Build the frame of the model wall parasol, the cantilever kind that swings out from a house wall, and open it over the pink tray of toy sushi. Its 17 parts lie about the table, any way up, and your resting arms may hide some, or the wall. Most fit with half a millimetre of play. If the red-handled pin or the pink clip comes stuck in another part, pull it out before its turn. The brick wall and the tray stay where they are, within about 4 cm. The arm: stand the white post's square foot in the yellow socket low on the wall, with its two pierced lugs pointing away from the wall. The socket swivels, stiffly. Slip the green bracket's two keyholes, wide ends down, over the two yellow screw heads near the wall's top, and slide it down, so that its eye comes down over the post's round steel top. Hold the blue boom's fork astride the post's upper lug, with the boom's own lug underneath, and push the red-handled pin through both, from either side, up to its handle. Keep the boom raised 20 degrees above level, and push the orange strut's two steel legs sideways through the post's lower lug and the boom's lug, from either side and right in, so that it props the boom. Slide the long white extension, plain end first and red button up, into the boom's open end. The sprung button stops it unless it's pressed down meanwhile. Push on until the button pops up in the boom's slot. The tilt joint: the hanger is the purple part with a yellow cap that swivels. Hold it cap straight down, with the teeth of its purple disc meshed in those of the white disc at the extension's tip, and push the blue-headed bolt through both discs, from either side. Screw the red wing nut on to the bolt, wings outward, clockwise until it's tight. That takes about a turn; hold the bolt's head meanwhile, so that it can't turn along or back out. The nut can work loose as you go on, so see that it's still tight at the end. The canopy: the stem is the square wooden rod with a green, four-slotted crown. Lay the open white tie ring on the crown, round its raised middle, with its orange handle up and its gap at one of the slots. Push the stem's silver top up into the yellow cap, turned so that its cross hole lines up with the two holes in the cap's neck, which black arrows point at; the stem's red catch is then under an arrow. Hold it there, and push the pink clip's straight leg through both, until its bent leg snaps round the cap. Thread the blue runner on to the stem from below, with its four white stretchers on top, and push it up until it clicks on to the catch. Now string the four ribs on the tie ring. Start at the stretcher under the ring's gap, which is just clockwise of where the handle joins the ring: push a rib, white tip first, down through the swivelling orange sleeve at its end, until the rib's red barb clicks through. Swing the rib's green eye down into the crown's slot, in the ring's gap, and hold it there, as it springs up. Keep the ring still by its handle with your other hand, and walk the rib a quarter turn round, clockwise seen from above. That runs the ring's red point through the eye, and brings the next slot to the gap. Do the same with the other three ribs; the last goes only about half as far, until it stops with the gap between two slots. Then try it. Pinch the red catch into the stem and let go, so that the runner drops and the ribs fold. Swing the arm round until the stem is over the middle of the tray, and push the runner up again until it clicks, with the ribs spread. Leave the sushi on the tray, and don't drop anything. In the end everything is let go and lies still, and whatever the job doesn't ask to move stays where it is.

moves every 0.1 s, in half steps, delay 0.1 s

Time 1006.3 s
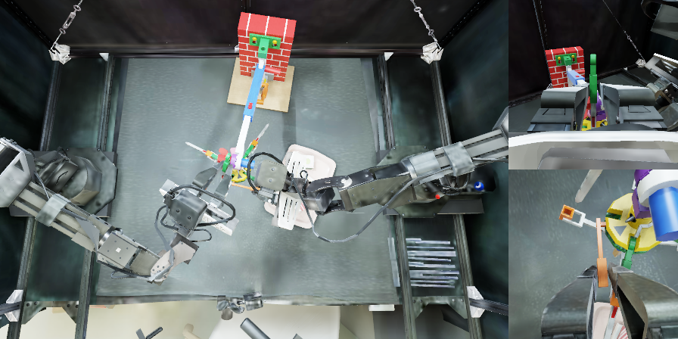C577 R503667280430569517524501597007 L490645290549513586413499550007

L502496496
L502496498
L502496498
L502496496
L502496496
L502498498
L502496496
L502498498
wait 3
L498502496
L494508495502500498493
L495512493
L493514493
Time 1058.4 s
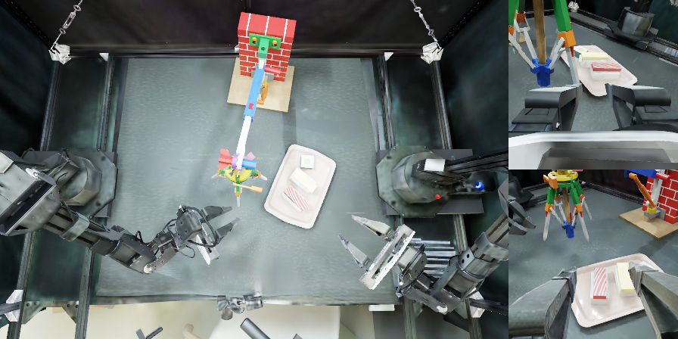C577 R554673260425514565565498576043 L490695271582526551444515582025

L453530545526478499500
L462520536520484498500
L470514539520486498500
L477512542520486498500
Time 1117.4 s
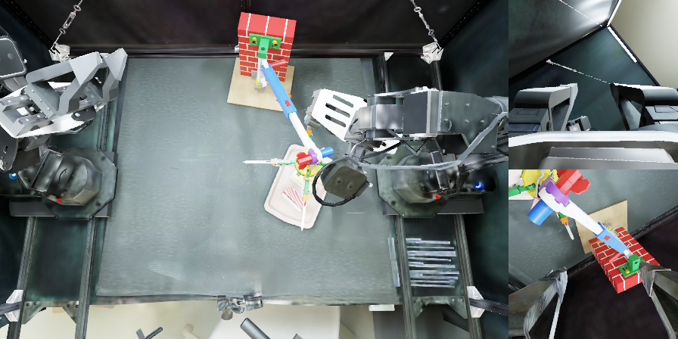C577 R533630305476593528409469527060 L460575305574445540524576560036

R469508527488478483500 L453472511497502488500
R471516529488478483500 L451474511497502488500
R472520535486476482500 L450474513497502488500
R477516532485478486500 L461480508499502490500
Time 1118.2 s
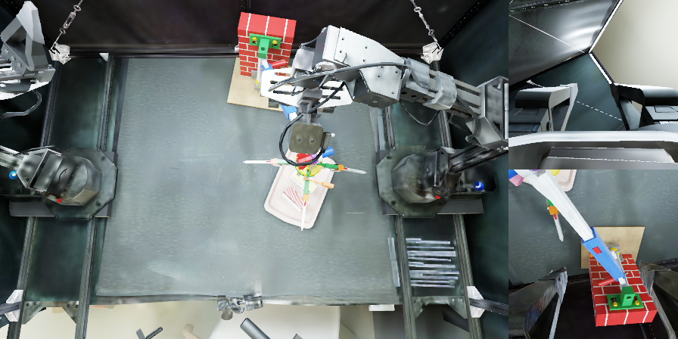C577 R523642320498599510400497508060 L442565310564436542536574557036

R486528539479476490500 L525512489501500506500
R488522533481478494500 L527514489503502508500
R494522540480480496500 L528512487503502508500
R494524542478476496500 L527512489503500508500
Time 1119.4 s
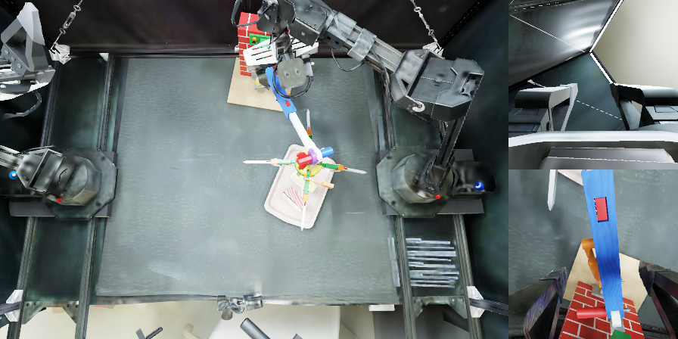C577 R520666344514596476404508475060 L442565310564436543536574557036

R501494510489488509500 L525510491501502506500
R500492500493490507500 L525510489503502506500
R499490492495490510500 L525512489503502506500
R495492487495490510500 L525512491503502506500
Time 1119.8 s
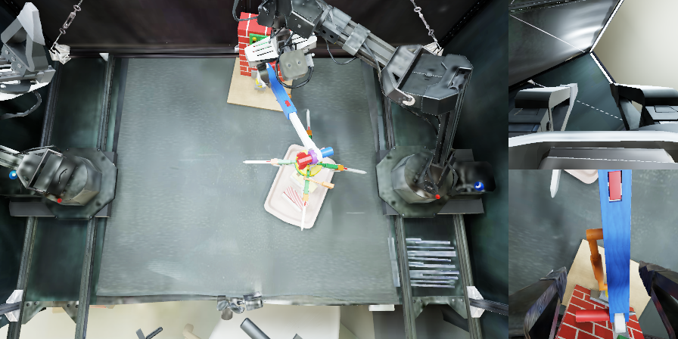C577 R520669346514595472405506471060 L442565310565437542536574557036

R497494488495490508500 L525510491
R499498488493492507500 L525510491
R501498488493492507500 L523510492
R499490488495492508500 L523510492
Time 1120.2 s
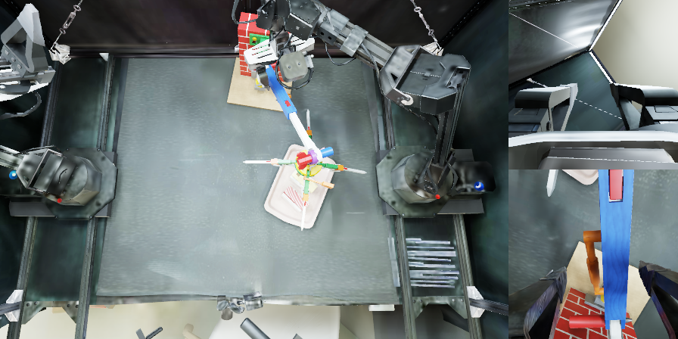C577 R520671346514594469405504468060 L442565310565437542536574556036

R499486488497494506500 L523510492
R501480488497496506500 L525512493501498506500
R501480488497496508500 L525510493
R499480488499496508500 L525512491503500506500
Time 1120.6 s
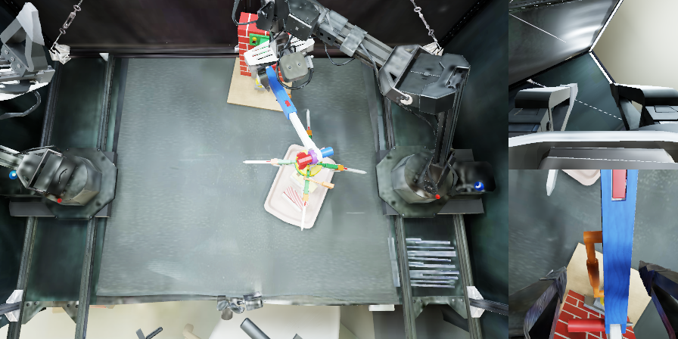C577 R520672346515594469406504467060 L442565310564436543536574556036

R499478490499496508500 L527512489503502506500
R501476490499496506500 L527512489503502506500
R501476488499494506500 L527512489503502506500
R499474488499494508500 L525512491503500506500
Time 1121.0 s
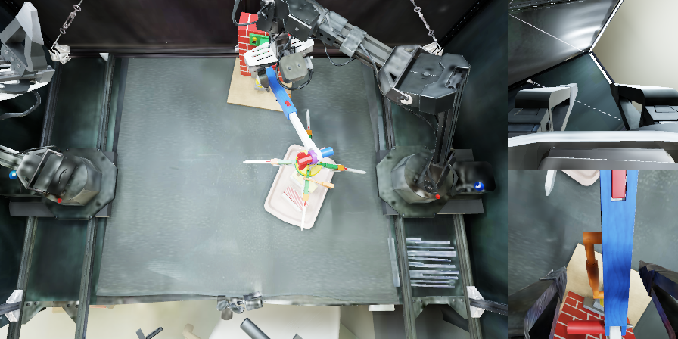C577 R520673346515594469406504467060 L442565310565436542536574556036

R499474490499496508500 L527512491503500506500
R501474490499496508500 L527512491503500506500
R499474488499496508500 L527512489503500506500
R499476488499496506500 L527512491503500506500
R501474488499496508500 L527512491503500506500
R501474490499496508500 L527512491503500506500
R499476488499496508500 L527514491503500506500
R501472490499496508500 L527514491503500508500
R499474488499496506500 L527512491503500506500
R501472490499496506500 L527512491503500506500
R499474490499496508500 L527512491503500506500
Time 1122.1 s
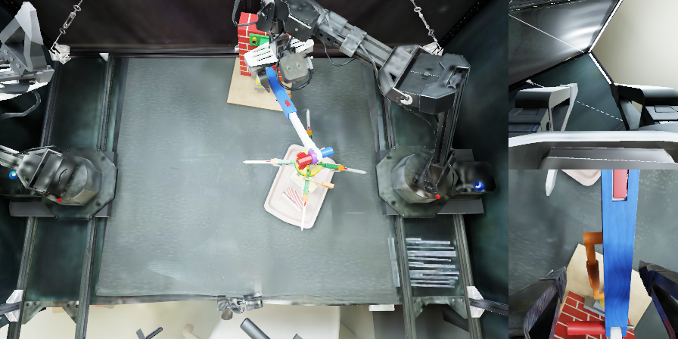C577 R520673346515594469406504467060 L442565310564436542537574557036

R497474490499496508500 L527514491503500508500
R497474490499496508500 L527514491503500508500
R499474490499496508500 L527514491501500506500
R497474490499496508500 L527512491501500506500
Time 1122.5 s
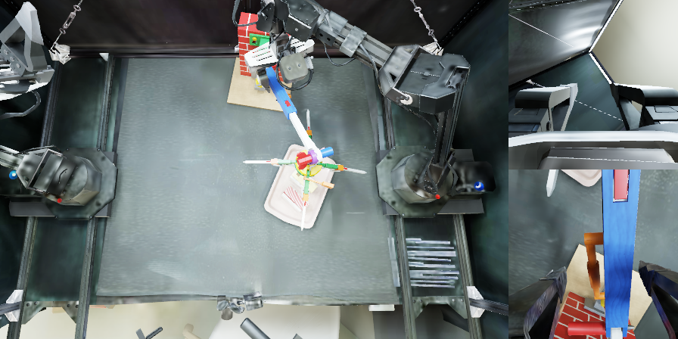C577 R520673346515594469406504467060 L442565310564436542536574557036

R499474490499496508500 L527512489503500506500
R497474490499496508500 L530512487503502508500
R497474490499496508500 L527512489503502506500
R496476485501494510500 L527512489503502506500
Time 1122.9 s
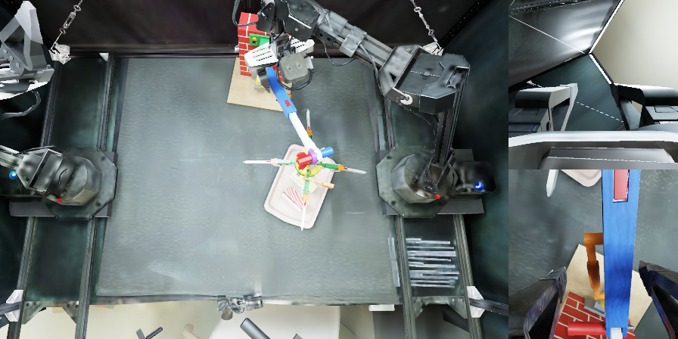C577 R520673346515594468406504467060 L442565310564436543536574556036

R494476479501494512500 L527512489503500506500
R491478473501492512500 L527514489503500508500
R491470473501492512500 L529514489503500508500
R491468471502492514500 L529512489503500508500
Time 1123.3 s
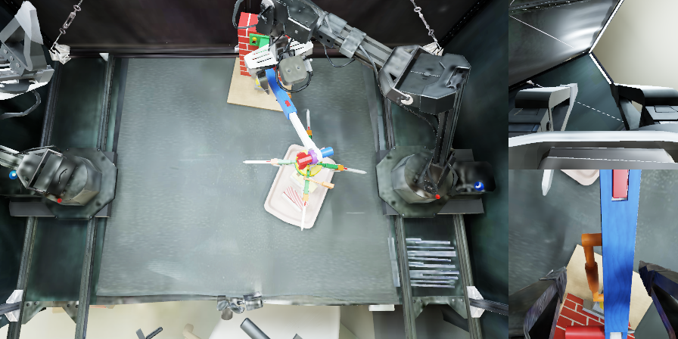C577 R520675345514594469406503467060 L442565311564436543536574557036

R491470469502492516500 L527512489503502506500
R493474471500494516500 L528512487503502506500
R497478474501494514500 L525510489503502506500
R498476478501494510500 L527512489503502506500
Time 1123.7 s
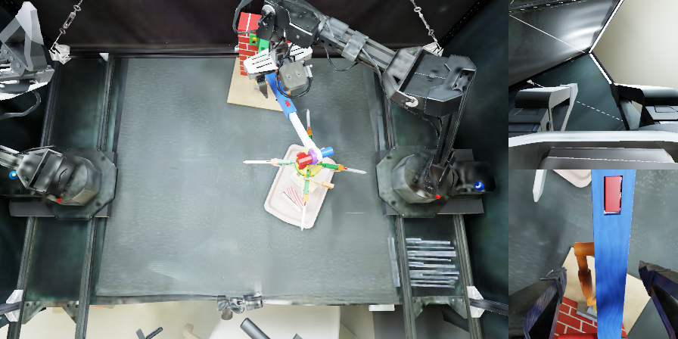C577 R519676343511594469406501466060 L442565310564436542536574556036

R498474478501494510500 L527512491503500506500
R498476478501494510500 L527512491503500506500
R498476480501494510500 L525512491503500506500
R498478480499494510500 L527512491503500506500
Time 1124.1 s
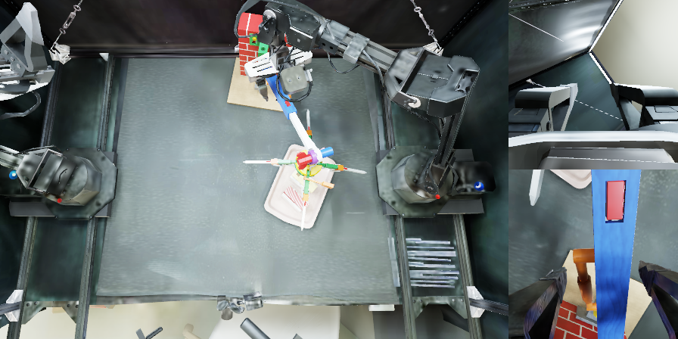C577 R519678342511595469406500466060 L442565310565436542537574556036

R498478480501494510500 L527512491503500506500
R498476480501494510500 L527512491503500506500
R498470482501494510500 L527512491503500506500
R498466484501494510500 L527512491501500506500
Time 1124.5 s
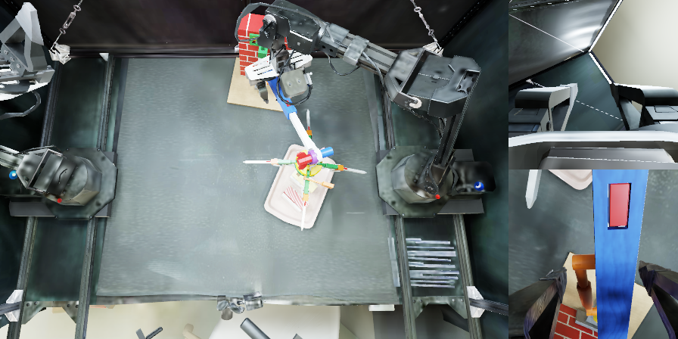C577 R519680342511595469406500466060 L442565310564436542537574557036

R497470488501496508500 L525512491503500506500
R501474492501498506500 L527514489503500508500
R501478492 L529514491503500508500
R502484496500498504500 L527512491503502506500
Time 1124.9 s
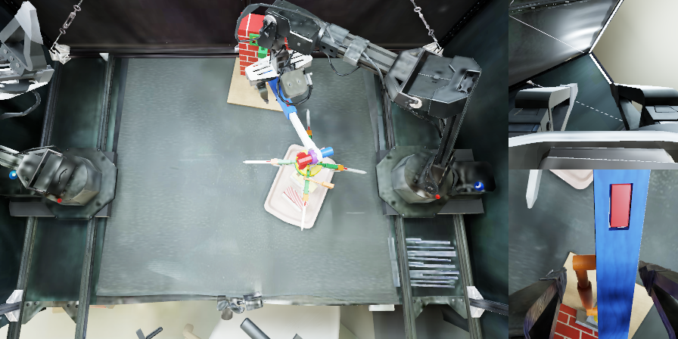C577 R520680342511595470406501466060 L442565310564436543536574557036

R502486496500500502500 L527512489503502506500
R503484494 L527512491503500506500
R501482494 L527512491503500506500
R501478494499498506500 L525512491503500506500
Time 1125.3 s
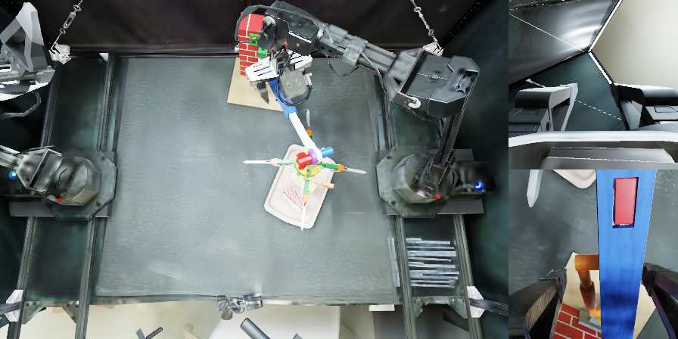C577 R520681342513595470406502467060 L442565310565436542537574556036

R499478492499498506500 L525512491501500506500
R499476494499498506500 L527514491503500506500
R499478492499498506500 L527514491503500506500
R499478492499498506500 L527514489503500508500
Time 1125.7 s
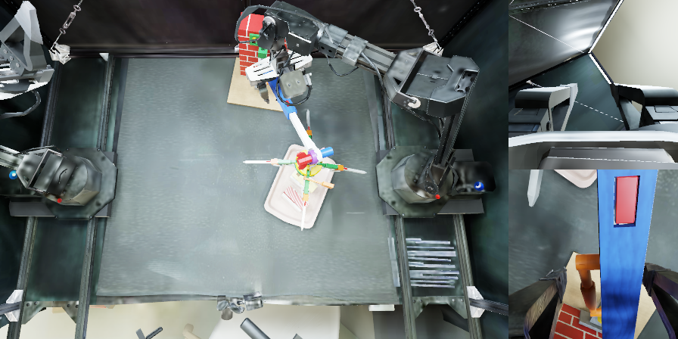C577 R520681342513595470406503467060 L442565310564436542537574556036

R499478492499498506500 L529514491503500508500
R499478492499498506500 L527512489503500508500
R497478492499498508500 L527512489503502506500
R499476492499498508500 L527512489503502506500
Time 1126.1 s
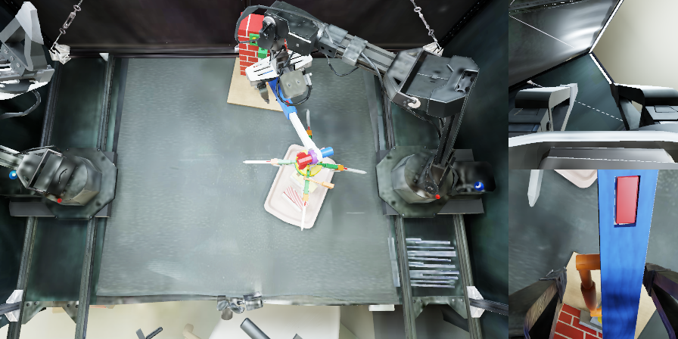C577 R520681343513595470406503467060 L442565310564436542536574557036

R499478492499498506500 L527512489503502506500
R499476492499498506500 L527512491503500506500
R499476490499496506500 L525512491501500506500
R499476490499496506500 L525512491503500506500
R499476490499498506500 L527512491503500506500
